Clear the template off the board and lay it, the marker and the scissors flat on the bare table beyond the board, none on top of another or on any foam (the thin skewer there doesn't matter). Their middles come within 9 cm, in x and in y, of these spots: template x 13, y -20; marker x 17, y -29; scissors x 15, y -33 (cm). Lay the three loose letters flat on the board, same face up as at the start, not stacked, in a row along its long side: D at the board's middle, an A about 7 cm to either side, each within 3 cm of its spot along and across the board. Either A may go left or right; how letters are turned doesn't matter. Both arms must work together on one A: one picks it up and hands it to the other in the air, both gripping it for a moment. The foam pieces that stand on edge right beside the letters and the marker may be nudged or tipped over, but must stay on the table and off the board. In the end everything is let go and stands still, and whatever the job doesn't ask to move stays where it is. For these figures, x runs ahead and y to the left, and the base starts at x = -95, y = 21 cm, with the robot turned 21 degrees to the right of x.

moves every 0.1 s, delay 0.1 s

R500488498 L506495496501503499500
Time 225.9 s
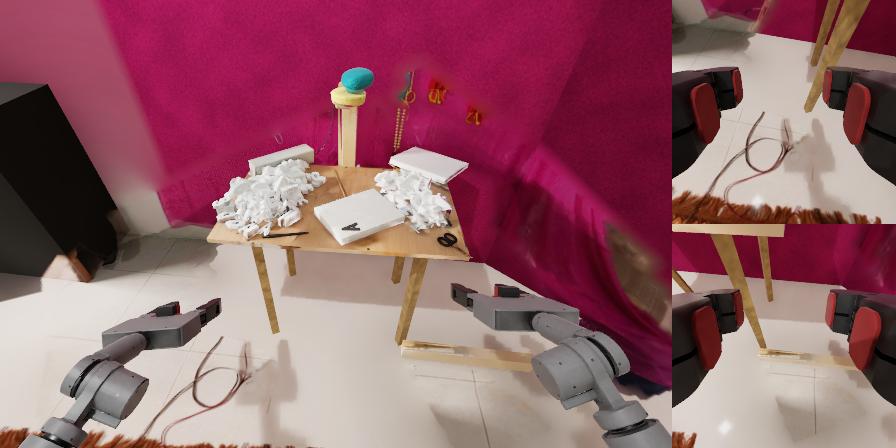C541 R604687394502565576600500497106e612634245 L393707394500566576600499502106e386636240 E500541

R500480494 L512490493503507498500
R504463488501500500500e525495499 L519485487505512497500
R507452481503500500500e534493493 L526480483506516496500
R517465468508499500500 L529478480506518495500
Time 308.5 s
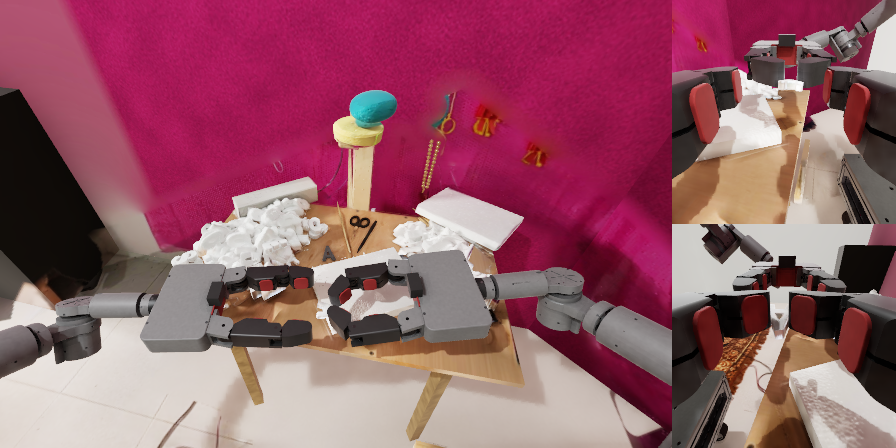C541 R495635345401514499499499600003e630611283 L487635345600501502501505400106e354608283 E500541

L525500497
L514500499
L504500500
hold
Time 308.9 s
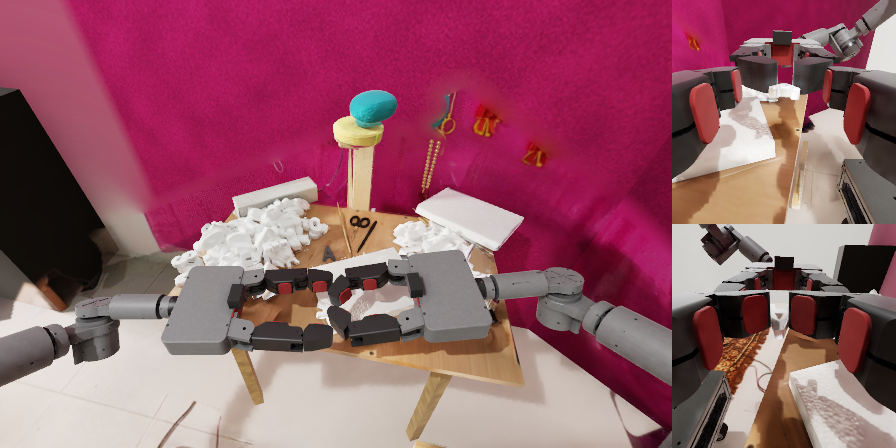C541 R495635345401514499499499600003e630611283 L493636344600502501501504400106e356610283 E500541

hold
L500499500500500500495
L500499500500500500495
L500500500500500500489
L500499500500500500489
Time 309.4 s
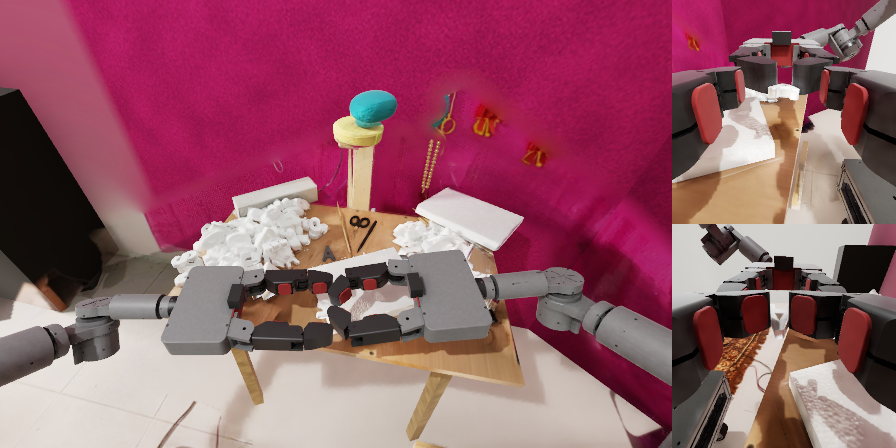C541 R495636345401515499499500600003e630611283 L493636344600502500500504400082e356610283 E500541

L500499500500500500489
L500499500500500500489
L499500501500500500489
L500499499500500500489
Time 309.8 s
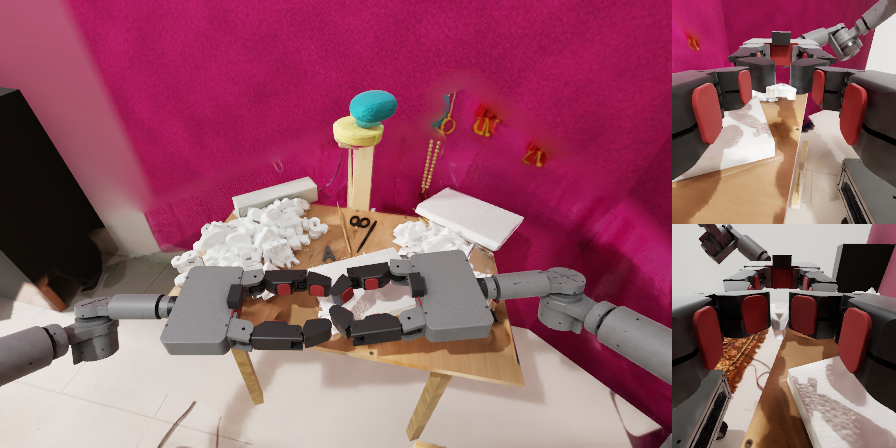C541 R496636345401515500500500600003e630611283 L493636344600502501500504400051e356610283 E500541

L500499500500500500489
L500500500500500500489
L500499500500500500489
R497499497 L500500499500500500494
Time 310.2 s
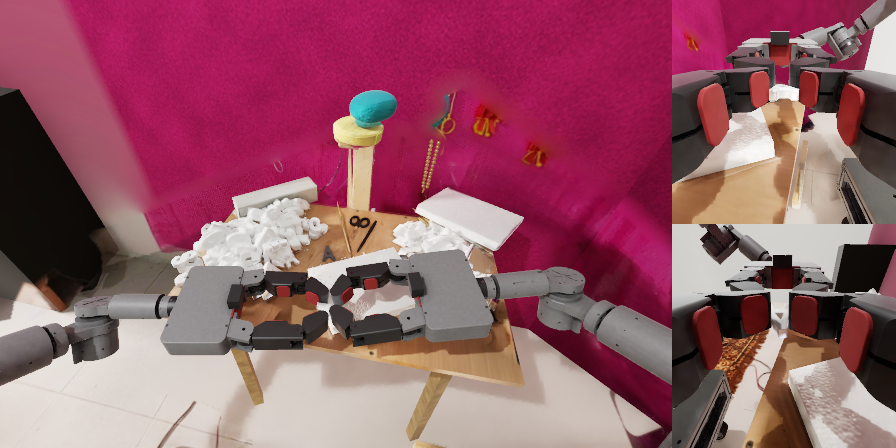C541 R495635345401515499499499600002e630611283 L493636343600503500500505400024e356610283 E500541

R497499497 L499500499500500500492
L499500499500500500495
L500499500500500500495
hold
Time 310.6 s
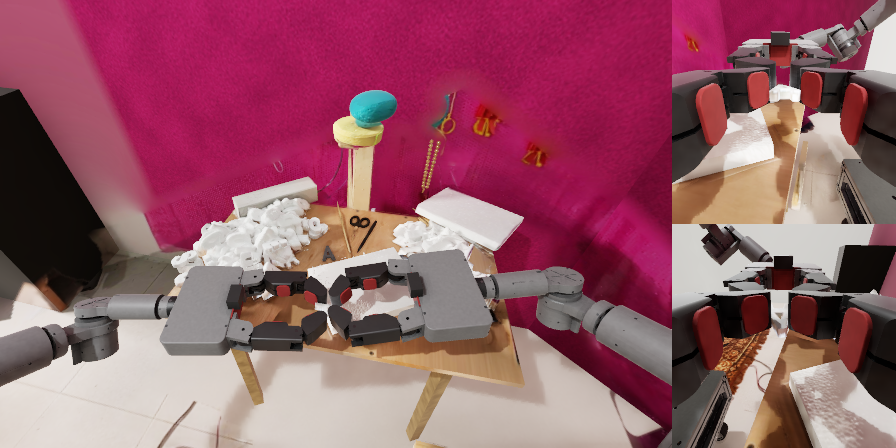C541 R495635344401514499499499600003e630611283 L493636343600502500500505400015e356610283 E500541

hold
L500500500500500500505
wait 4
L502500500
L504499500
L505499500
L506500500
L507500500
L506499500
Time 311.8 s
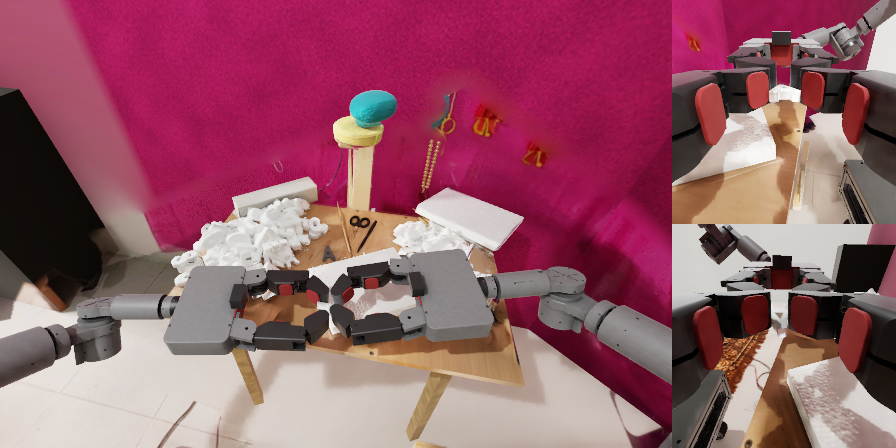C541 R496636346401515500500500600003e630611283 L495636344600502501501505400010e357610283 E500541

L504499499e504505497
L503499499500500500505e504505497
L502499499
hold
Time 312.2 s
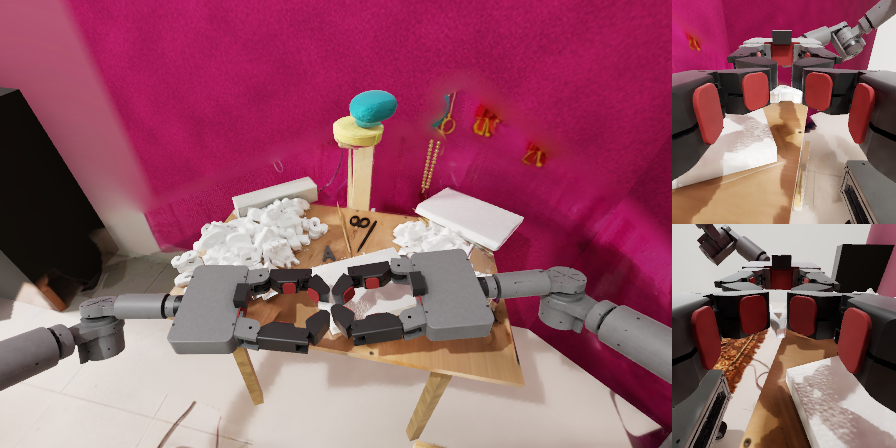C541 R496636346401515500500499600002e631611283 L496636344600503501501505400003e358611283 E500541

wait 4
R526500499500500500540
R553499499500500500540
R564497503500503500540
R565495506499506500540
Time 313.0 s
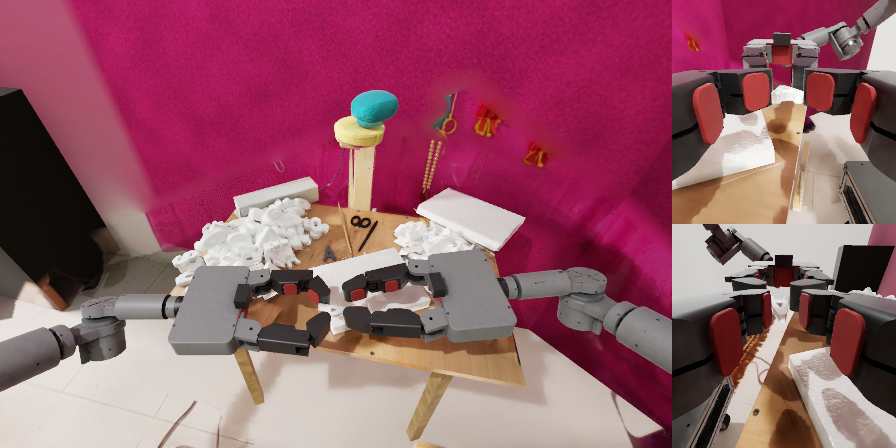C541 R522631345401515502501499600068e646605277 L503632343600502501501505400003e365607281 E500541

R565495508499509500540 L493500503
R564494509500510501529 L485502506500498500500
R564494510500510501514 L492505517499494502500
R564494510500510501500 L501508528499492503500
